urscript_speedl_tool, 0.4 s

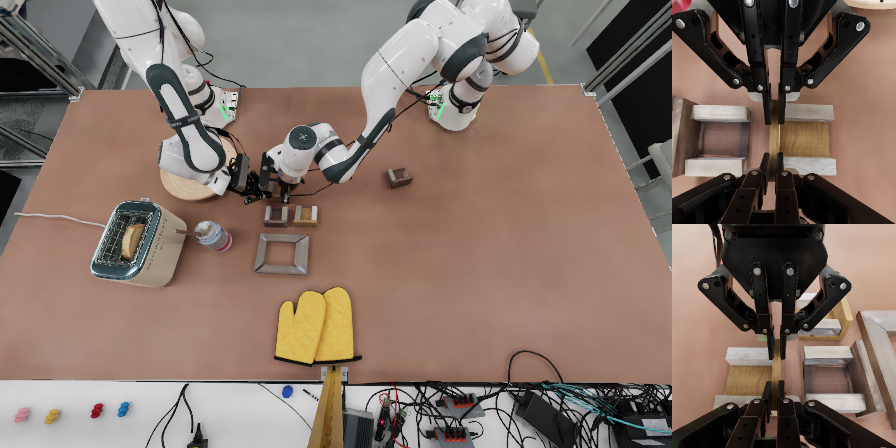R -261 873 443, 67 74 -1, 0 -1 -100, 10. L -205 875 442, -34 94 2, 2 -2 100, 10. Camera 931, -1 94 35, 100 1 0

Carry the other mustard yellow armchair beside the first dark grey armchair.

speedl(in_tool([0.013, -0.012, -0.011, 0.01, 0.02, 0.01]), a=5) # right
rq_move(128) # right
speedl(in_tool([0.006, 0.009, -0.026, 0.00, 0.00, 0.01]), a=5) # left
rq_move(129) # left
